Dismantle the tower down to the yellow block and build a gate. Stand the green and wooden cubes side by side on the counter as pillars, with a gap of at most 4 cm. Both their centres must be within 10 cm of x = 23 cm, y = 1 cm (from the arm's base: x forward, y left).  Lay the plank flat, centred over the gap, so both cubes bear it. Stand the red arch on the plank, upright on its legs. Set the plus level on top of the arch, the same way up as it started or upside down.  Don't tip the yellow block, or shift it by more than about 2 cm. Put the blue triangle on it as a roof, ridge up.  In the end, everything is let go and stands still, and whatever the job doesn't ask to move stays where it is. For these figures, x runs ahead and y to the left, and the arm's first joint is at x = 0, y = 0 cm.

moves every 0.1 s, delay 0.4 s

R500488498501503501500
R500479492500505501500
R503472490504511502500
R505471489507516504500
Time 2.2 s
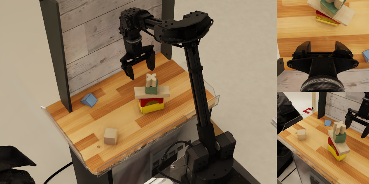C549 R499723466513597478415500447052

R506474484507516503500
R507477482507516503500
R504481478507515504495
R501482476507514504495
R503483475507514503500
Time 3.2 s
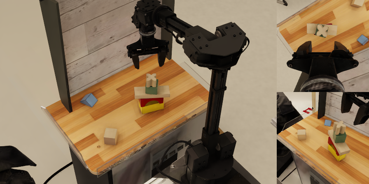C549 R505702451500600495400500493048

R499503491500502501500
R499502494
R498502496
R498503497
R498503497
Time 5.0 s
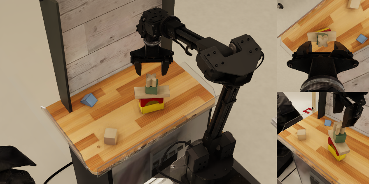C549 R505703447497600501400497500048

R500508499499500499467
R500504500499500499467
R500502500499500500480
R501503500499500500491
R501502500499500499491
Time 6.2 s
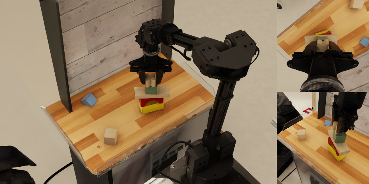C549 R505709446497600500400497500025

R501496499
R501496499
R501496499
R501496499
R501497500
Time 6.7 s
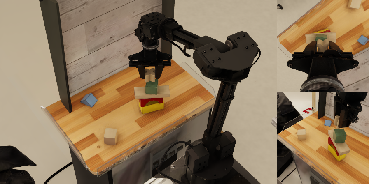C549 R504705447497600500400497500025

R500498500
hold
hold
R496495501499494500490
R492492502499488500490
R484498505501483500490
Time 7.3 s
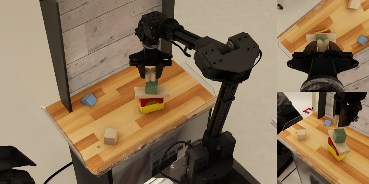C549 R505705446497600500400497500025

R479508505501481500490
R479514504500480500490
R481517504499480499490
R482517504500480499490
R483518503500479500490
R484518503499480500490
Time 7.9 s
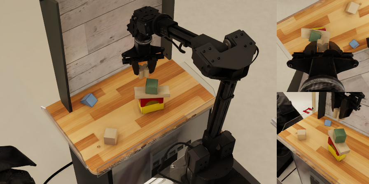C549 R499703447497600499403497474025

R486518503499480499490
R486519502500480499490
R486520502500481500490
R487521502500480500490
R489522502499480499490
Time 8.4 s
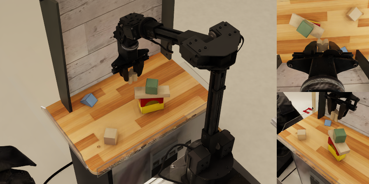C549 R491709449498600498418497442025

R491525500499481499490
R492529499499481499490
R494531498499484499490
R496530498499489499490
R498524498498493499490
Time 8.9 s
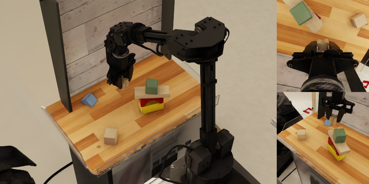C549 R486716450498600498440498420025

R499521498498496499490
R499520498
R500518498
R501515497
R500513497
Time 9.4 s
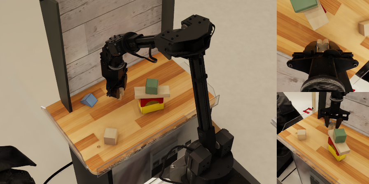C549 R484726451499600498458498409025

R500513498
R500512498
R500512498
R500512497
R500509497500500499514
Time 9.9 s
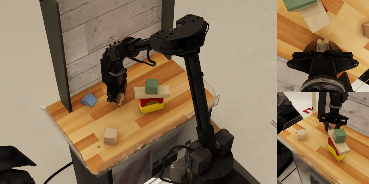C549 R484732451499600498458498409025

R500508498499500499514
R500506498499499500510
R500505498
R500505499
R500505499
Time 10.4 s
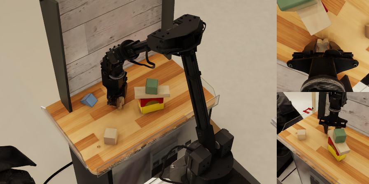C549 R484734450499600498458498409032

R500504498
R500502499
hold
hold
hold
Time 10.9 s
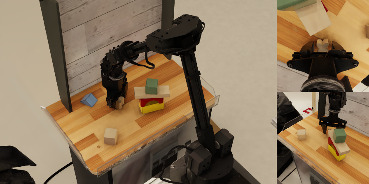C549 R484735450499600498458498409037

R498487500
R497475500501499501500
R497474487500496501506
R497475475500492500506
R495481467501488500511
R493486464503485501509
R494489472503488501505
R494491476502491501500
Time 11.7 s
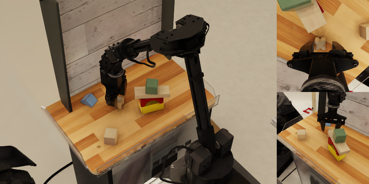C549 R483730448499600497461497408041

R495493479502492501500
R495494480502493501500
R496494484502494501500
R497495489502496501500
R498498492
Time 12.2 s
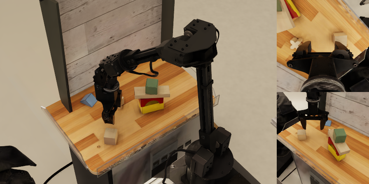C549 R481726431501600496480496402050

R498500494501498500500
R499501495
R499501495501498500500
R499502495
R500502495501498499500
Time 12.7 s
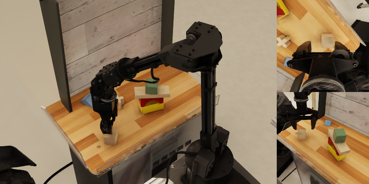C549 R480726425501600496485497401050

R500501497
hold
hold
R500499502
hold
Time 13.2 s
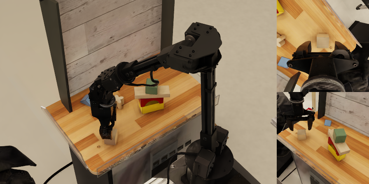C549 R479727422501600497488497401050

hold
hold
R501508502500501500500
R503517504
R504520502
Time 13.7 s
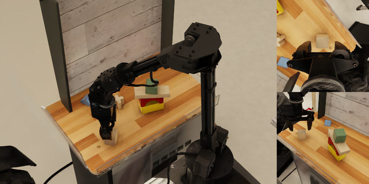C549 R479727422501600497488497401050

R504520500499499499500
R502515500499500500500
R502512499
R502507499498502499468
R502504500498501499468
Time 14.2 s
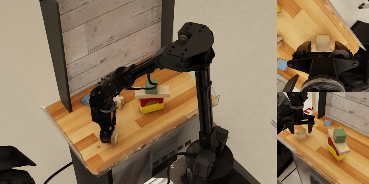C549 R479733422499600499489499401050

R501502501499501500480
R502502500499501499491
R502502500499501499491
R501501501499501500490
R499493501
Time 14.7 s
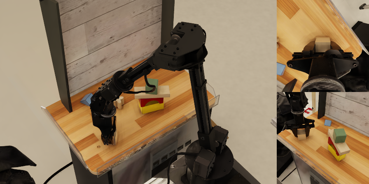C549 R479736422500600498489498401029

R498484502
R498478502
R497474502
R497480502502500503490
R498489502502501503490
R499495501
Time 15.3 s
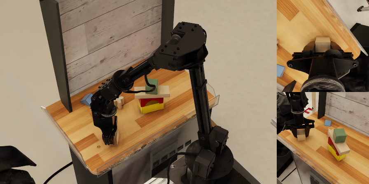C549 R480734422502600496489497401029

R499496501
R499496501
R499496501
R499497500
hold
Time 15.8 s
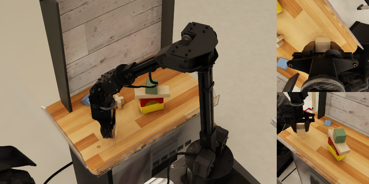C549 R479729422501600497489497401029

hold
hold
R512497502499497499490
R523495503499494499490
R531494508499492500490
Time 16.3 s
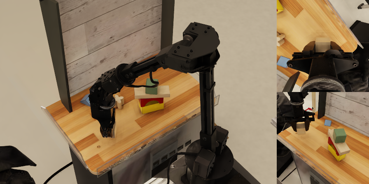C549 R479728422499600498489498401029

R533495510499491500490
R523496508500496500490
R516505506500498500490
R515512505500496500490
R514512504499496499490
R508513503
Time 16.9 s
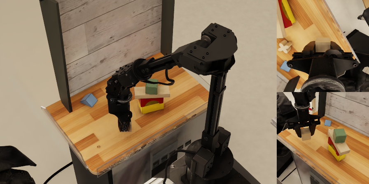C549 R490726425500600498502498400029

R505514501500499500490
R504514500
R504511499
R502510500
R502510499
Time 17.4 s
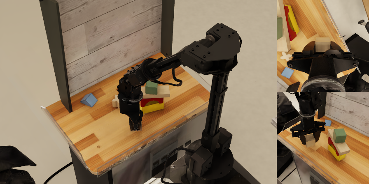C549 R495729427500600498508498400029

R502510499499499499490
R502509499
R502509499
R501507499499499499514
R501506499499499499514
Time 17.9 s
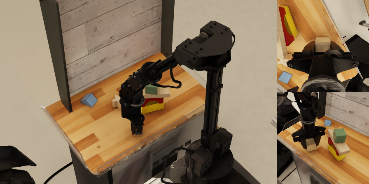C549 R496733427500600498508498400029

R501504500499499500510
R501503500
R501503500
R500503499
R500502499
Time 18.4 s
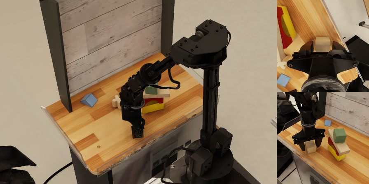C549 R496735427501600498510498401041

hold
hold
hold
hold
hold
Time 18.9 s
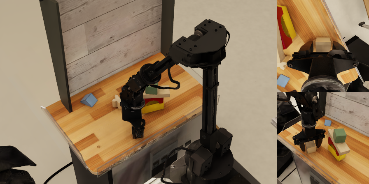C549 R496736427501600497510497401041

R499487501
R497473502501500501500
R497463506502501501500
R497457510503502501500
R497456517503504501507
R497457524503507501506
R502464531502508500507
R507470535501507500505
R514478529501507499500
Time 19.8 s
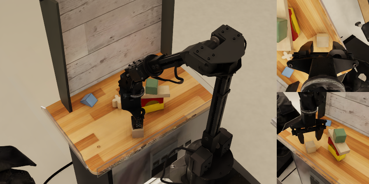C549 R496722429502600495508495400044

R518485520502505499500
R517489514501503499500
R514490511501503499500
R511491509501503499500
R510497506
